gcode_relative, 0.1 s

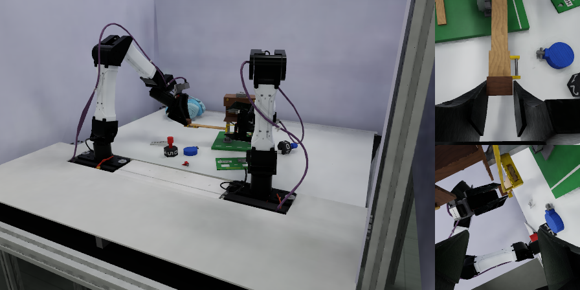R 276 -78 123, 54 77 -34, -41 -11 -91, 90. L 322 133 89, 5 -91 -42, -99 -9 8, 31. Camera -878 -591 513, 84 41 -36, 44 -90 0

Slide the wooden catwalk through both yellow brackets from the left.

T1 G91 G1 X0.0 Y0.0 Z0.0 A0.0 B0.0 C0.0 S90.3
T2 G91 G1 X-0.8 Y-0.1 Z0.1 A-0.1 B0.0 C0.3 S14.5
